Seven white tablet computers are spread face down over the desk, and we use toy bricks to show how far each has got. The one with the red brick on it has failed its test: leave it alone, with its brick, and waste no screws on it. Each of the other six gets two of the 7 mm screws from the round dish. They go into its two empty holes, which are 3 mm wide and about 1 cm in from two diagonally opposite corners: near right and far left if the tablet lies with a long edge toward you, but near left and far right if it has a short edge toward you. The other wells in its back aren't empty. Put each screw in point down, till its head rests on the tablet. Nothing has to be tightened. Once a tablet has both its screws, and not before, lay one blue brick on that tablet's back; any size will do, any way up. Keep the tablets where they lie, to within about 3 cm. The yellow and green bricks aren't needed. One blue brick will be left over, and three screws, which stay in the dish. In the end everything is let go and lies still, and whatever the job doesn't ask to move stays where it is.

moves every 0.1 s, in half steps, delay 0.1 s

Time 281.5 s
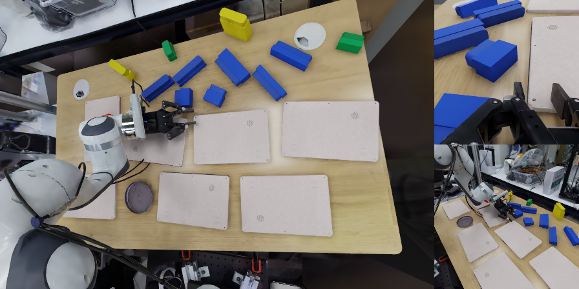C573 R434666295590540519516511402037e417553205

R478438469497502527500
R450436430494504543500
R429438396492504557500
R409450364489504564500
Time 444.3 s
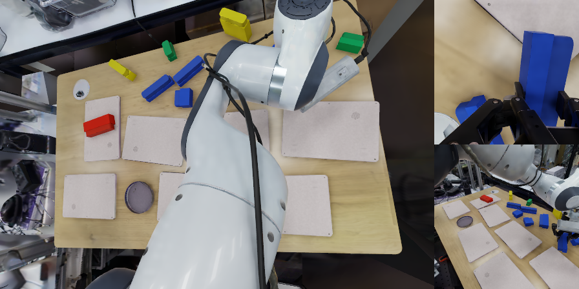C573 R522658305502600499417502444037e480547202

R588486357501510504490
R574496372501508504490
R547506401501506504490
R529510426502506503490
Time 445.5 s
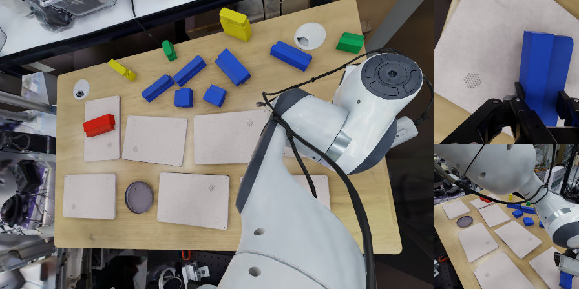C573 R542665281502600498412500452036e486541193

R490492497
R490492497
R490492497
R490492497
R492490496
R494490495
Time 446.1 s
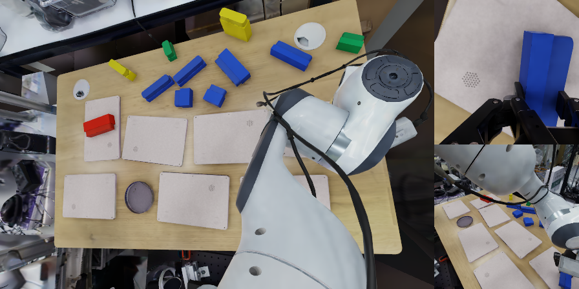C573 R541666281500600499413500451036e486541193

R495490493
R497490495
R497490495
R498494497
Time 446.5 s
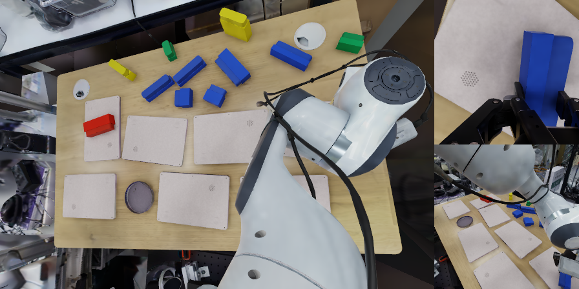C573 R541664281500600500413500451036e486540193

hold
hold
hold
hold
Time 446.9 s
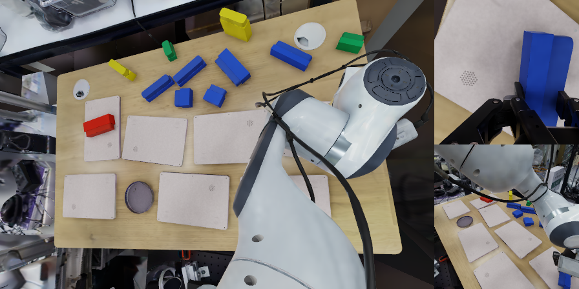C573 R541664280500600499413500451036e486539192

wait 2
R501506502
R501512502
R501516502
R501520504
R502520506
R503522508
R503522508
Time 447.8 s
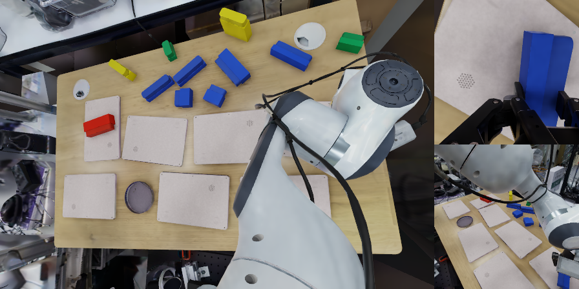C573 R540665279500600499413499451036e486539192

R503522508
R503520508
R503518508
R504516509500500500526
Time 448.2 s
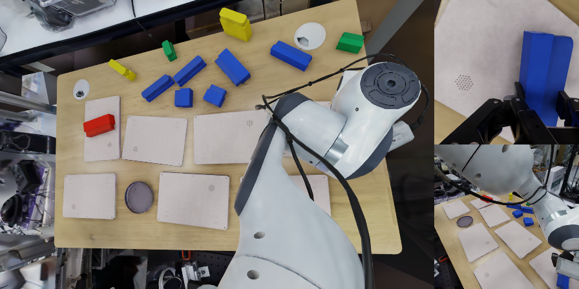C573 R540667279500600499413499451036e486540193

R506514508500500500526
R506512508500500497526
R504512509502500499519
R503512508500500500509
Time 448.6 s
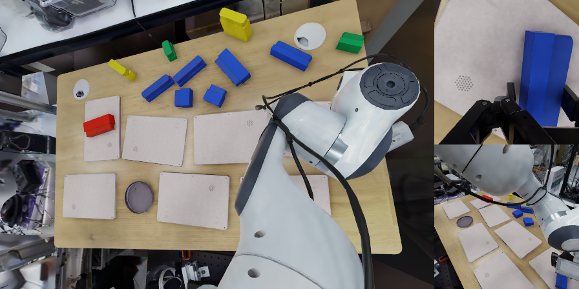C573 R540667280500600500413500451062e486540193

R502510506
R505506507
R505500507
R503498505
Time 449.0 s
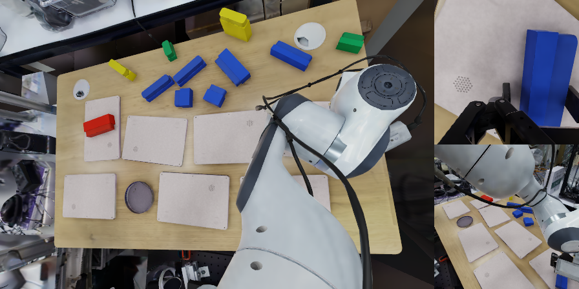C573 R540669280500600499413500451062e486541193

hold
hold
hold
hold
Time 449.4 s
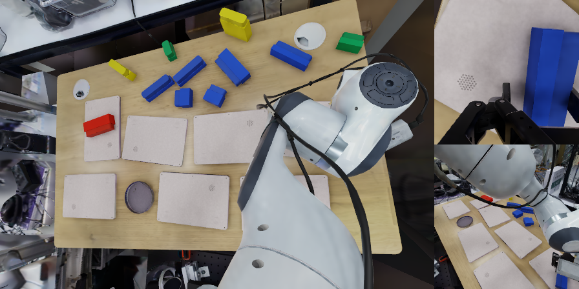C573 R541668281500600500413500451062e487542194

R498500497
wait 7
R500484500
R500468500
R486438505500494500500
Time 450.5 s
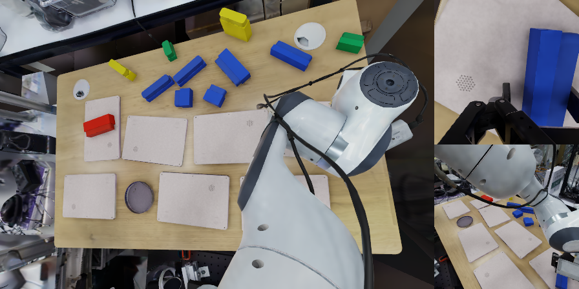C573 R541667281500600499413499451062e486540193

R471410508500490500500
R425396521502480499523
R384392533502472499523
R344410542499468498519
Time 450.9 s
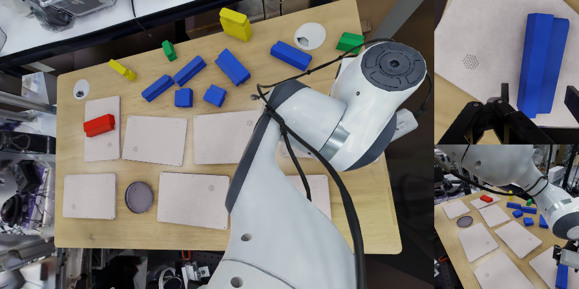C573 R531654287499600500417500444079e481536192

R322432540499466498510
R317454539498466497500
R320470536498468497500
R326482537498470497500
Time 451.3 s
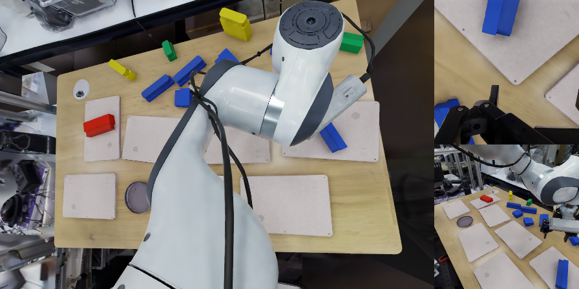C573 R502647298498600500429499430085e472532193

R330488539499472496500
R332496543499472496500
R334500546499472496500
R346510550499474496500
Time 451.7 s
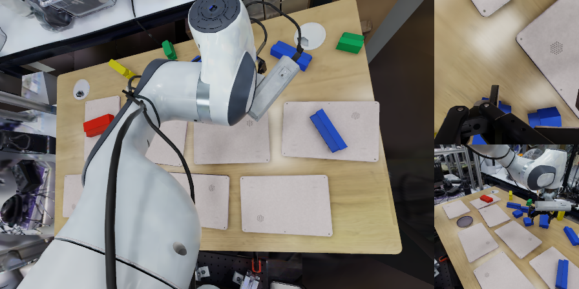C573 R474647305499600499441499419085e464533196

R362522554499474496500
R394536548500478497500
R421546544500480497500
R457548533500486497500
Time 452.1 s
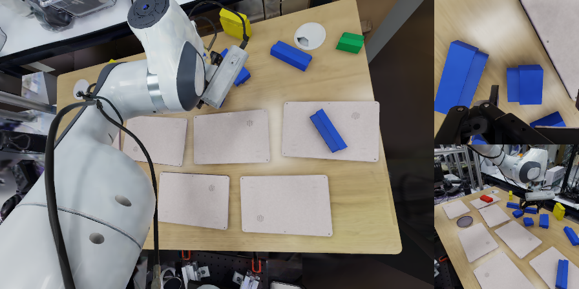C573 R456650310499600499451499413085e459536200

R480546527500490497500
R497536520502494499500
R502528516503494498500
R502518513504496499500
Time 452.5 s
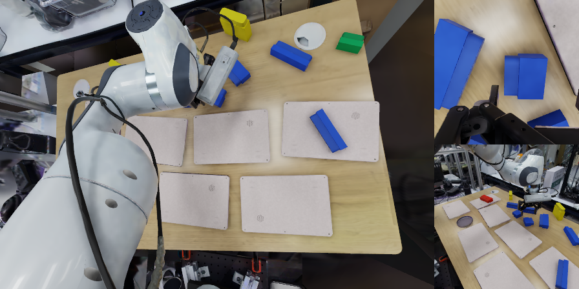C573 R453656312500600497453498412085e458540203

R502512513504496499500
R500508514506496498500
R500506514506496498500
R499504513506496498500
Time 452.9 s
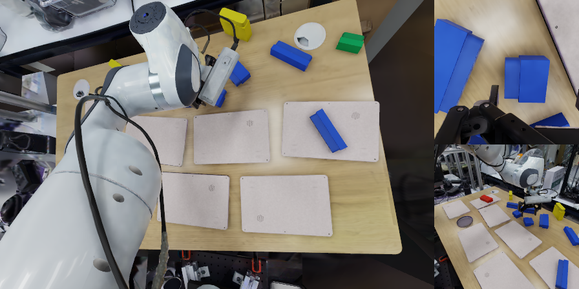C573 R453657312500600497454497411085e458541204

R499504513506496498500
R499504513506496498500
R499504513506496498500
R500504510
R501504504
hold
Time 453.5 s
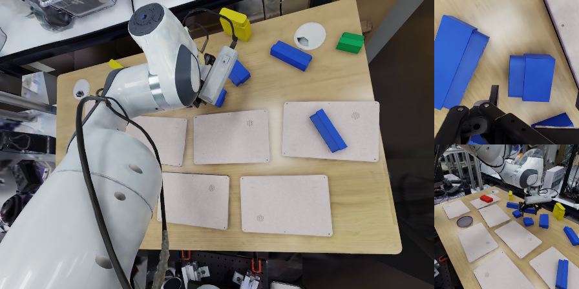C573 R453657313501600499455500411085e458541204

hold
hold
hold
hold
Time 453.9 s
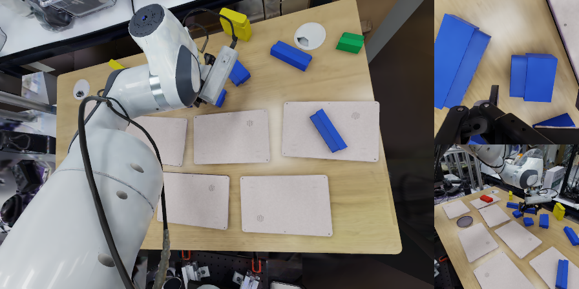C573 R453658314501600500455500411085e459541205

hold
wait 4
R499504498500502500500
R499510498500504500500
R499532498500506500500
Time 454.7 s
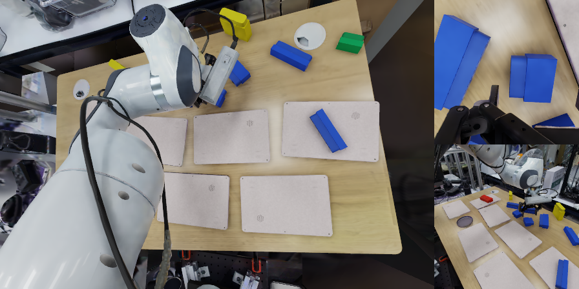C573 R453658313501600500455500411085e459542205

R499552498500508500500
R500562500500508500500
R502566503500508500500
R503554505500506500500
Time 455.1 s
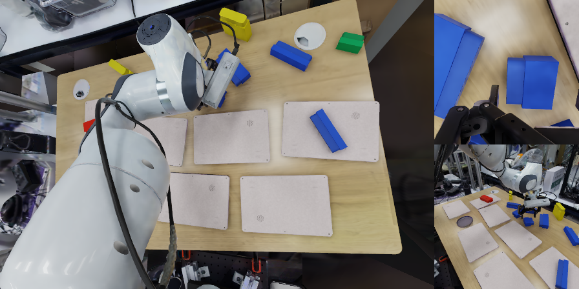C573 R452666312499600499454499411085e459544207

R506540505
R506526508
R507516510
R507510510502504496500
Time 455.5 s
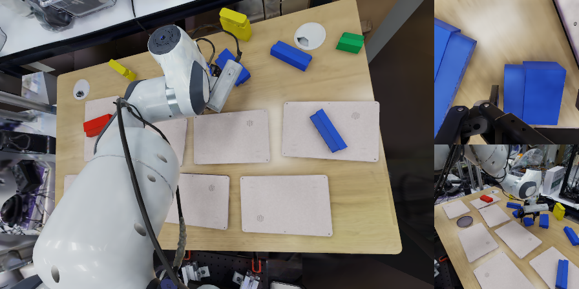C573 R452671312499600499454499411085e460547208

R507508510502504496500
R507506510499504496500
R507506507499504496500
R507504507499504496460
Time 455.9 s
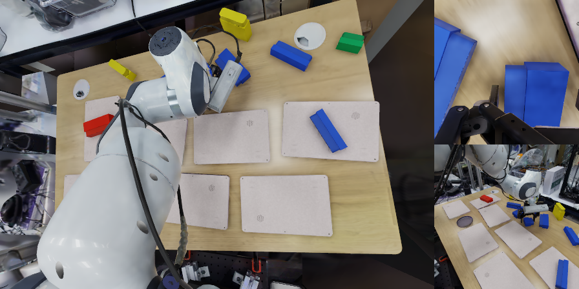C573 R452672312499600499454499411083e460547208

R507504510500504497460
R507502510500506497460
R506502508500504497460
R502502506500502497460
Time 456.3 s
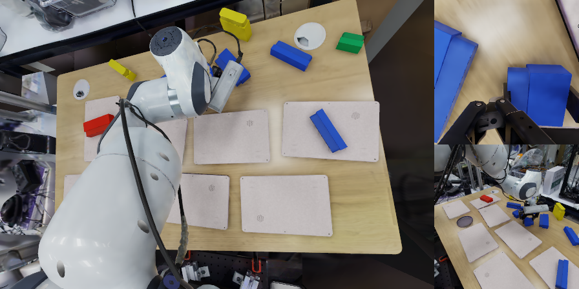C573 R453671313500600500452500412055e460547208

R500504503499502498460
R498504501499500498460
R500502500500500500460
hold
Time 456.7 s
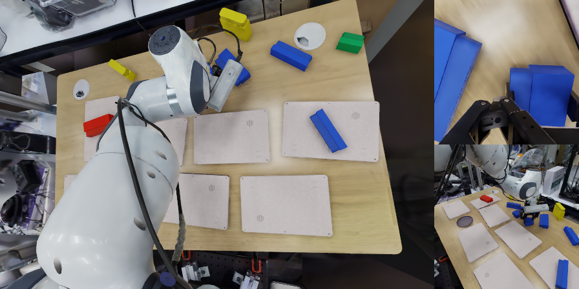C573 R453672313501600500452500412055e459548209

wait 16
R500488497
R500474497
R509448481498504501490
R516420467498506501490
R534404427500510500490
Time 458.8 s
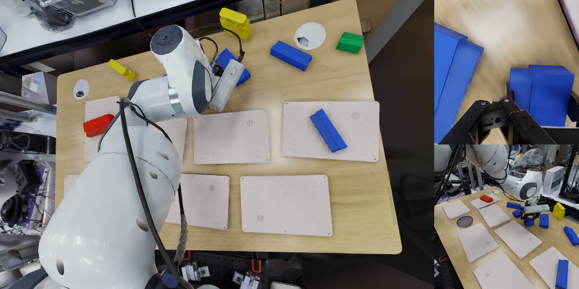C573 R456670312501600500450500413055e461544206

R549392389500514500490
R563400353498516501490
R571410330501518502490
R576428319504516502490
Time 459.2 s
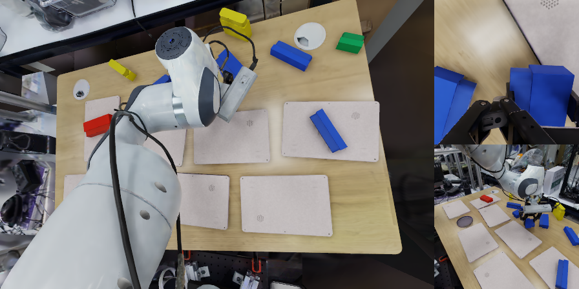C573 R467661298501600498444499417055e463534197

R577440314504514502490
R577450314506514501490
R578454315506514501490
R580458319507514500490
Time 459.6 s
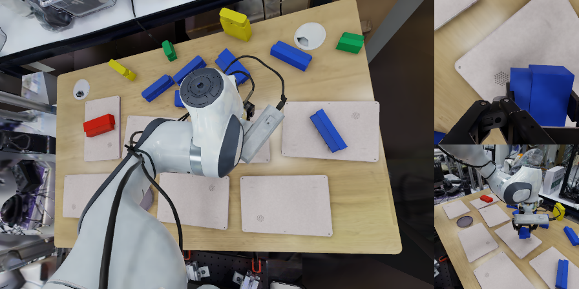C573 R481658273500600496438497422055e464522182

R584462321506514498490
R585468325508514497490
R583474329509514499490
R576484344509514499490
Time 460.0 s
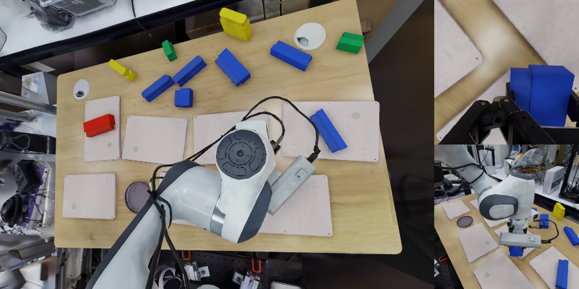C573 R497658244500600496431496428055e462515168

R569492358509514499490
R552500393508512497490
R538508422508510497490
R520510456508506497490
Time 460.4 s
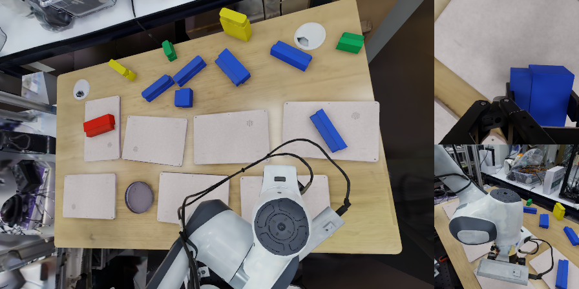C573 R506662225500600496426497433055e462512162

R511510478508504497490
R507506495509502499490
R506506505509502499490
R507502510506500498490
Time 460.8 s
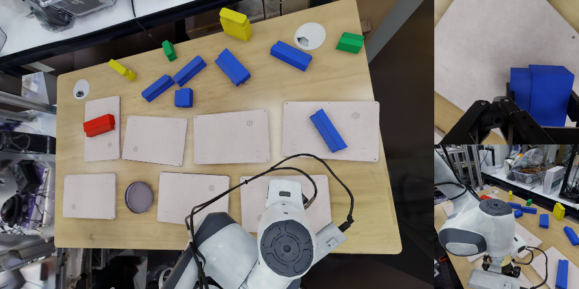C573 R507665223500600497425498434055e463512162

R507500510506500498490
R507496510506500498490
R510492510506500498490
R510488510506500498490
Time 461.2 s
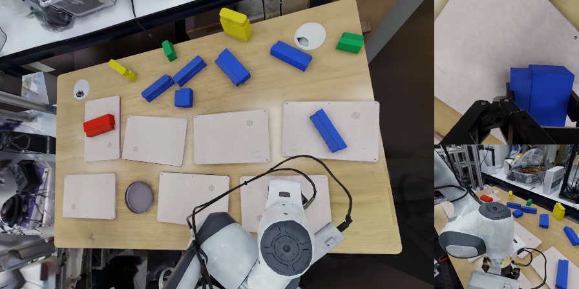C573 R506666222500600497425498434055e464513163

R510488510506500498490
R508488511506500498490
R508488511506500498490
R506488508
R505490507
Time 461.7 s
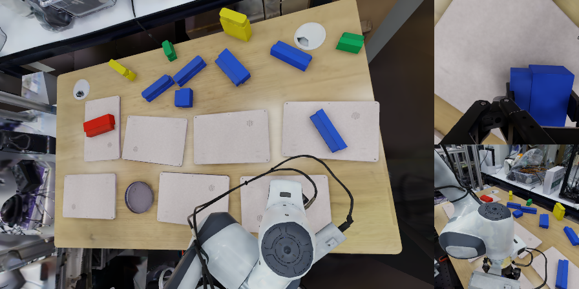C573 R507666223500600498425499434055e464513163

R501490504
R498490504
R498492504
R497494502
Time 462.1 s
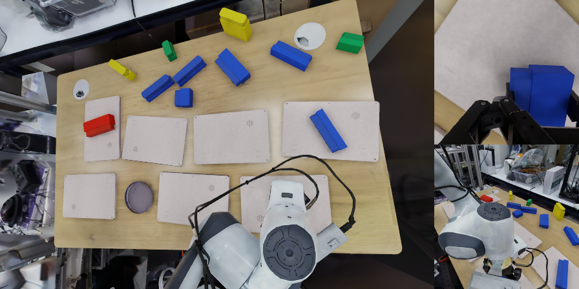C573 R508665224501600500425500434055e464513163

R497496500
R498498497
R497500495
R497500495
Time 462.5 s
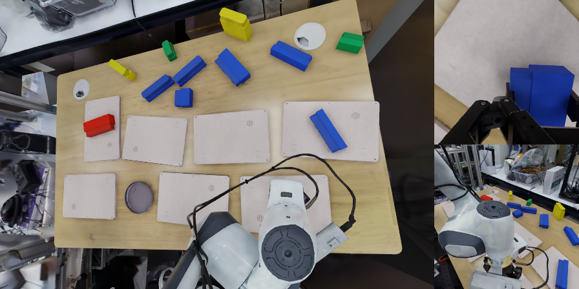C573 R508665224501600500425500434055e463513162

R497500495
R497500495
R497500495
hold
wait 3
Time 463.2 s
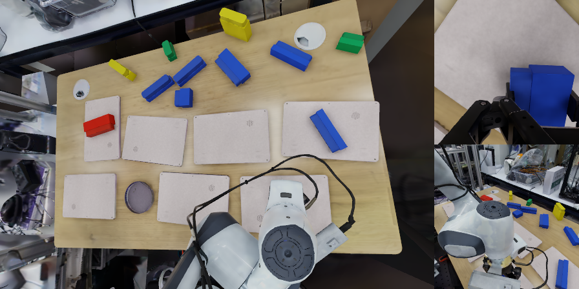C573 R507665223500600499425500434055e463513162

hold
R500506500
R500512500
R501516502
R502520503
R503522505
R503524505
R505526507
